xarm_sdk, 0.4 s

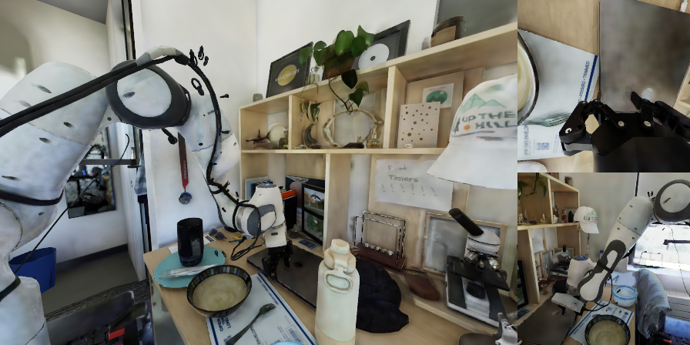R 630 -65 33, 20 0 -98, 98 4 20, 71. Camera 161 -484 482, 65 75 -12, 76 -65 -1
arm.set_servo_cartesian([630.1, -64.7, 33.3, 168.5, 0.7, 92.2])
arm.set_gripper_position(677)

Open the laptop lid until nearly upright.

arm.set_servo_cartesian([632.7, -63.4, 86.9, 165.4, 0.3, 92.4])
arm.set_gripper_position(673)
